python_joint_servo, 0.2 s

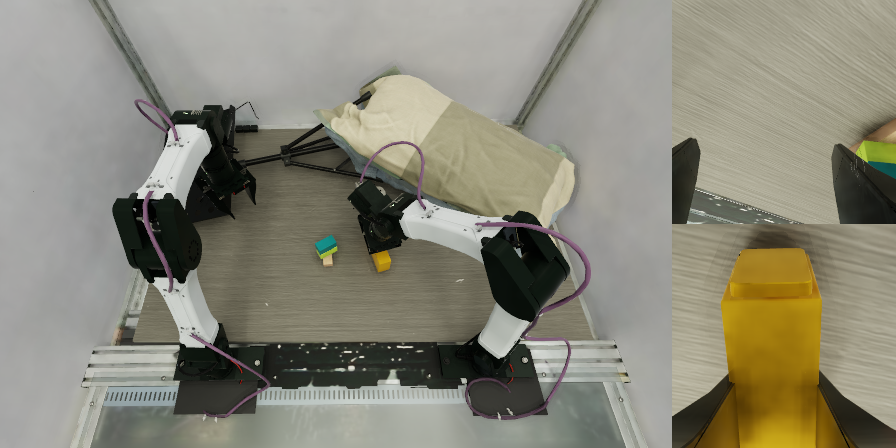R joints 42 102 67 -37 11 25, 276 -78 45, 35 7 -93, 26 -96 3, 32. L joints -2 113 105 -82 0 -42, 348 266 145, -1 0 -100, 63 -77 0, 62. Camera -111 12 854, 49 2 -87, -1 -100 -3
right.servo_j([0.736, 1.772, 1.168, -0.638, 0.192, 0.431])
right.gripper.move(0.032)
left.servo_j([-0.037, 1.974, 1.840, -1.434, 0.008, -0.725])
left.gripper.move(0.062)

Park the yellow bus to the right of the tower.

right.servo_j([0.725, 1.766, 1.194, -0.650, 0.173, 0.405])
right.gripper.move(0.020)
